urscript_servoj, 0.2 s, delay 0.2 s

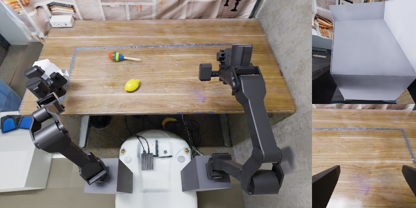R joints 0 70 74 -43 1 -1, 355 -256 285, 77 -2 -63, -1 -100 2, 86. L joints 35 103 51 43 11 80, 438 516 171, 90 40 -17, -8 -25 -97, 72. Camera -94 10 848, 46 -1 -89, -3 -100 0
servoj([-0.0023, 1.2169, 1.2831, -0.7508, 0.0215, -0.0117]) # right
rq_move(0) # right
servoj([0.6054, 1.8061, 0.8829, 0.7433, 0.1869, 1.4037]) # left
rq_move(42) # left

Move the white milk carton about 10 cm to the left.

servoj([0.6718, 1.8508, 1.0253, 0.4714, 0.2593, 0.6900]) # left
rq_move(59) # left
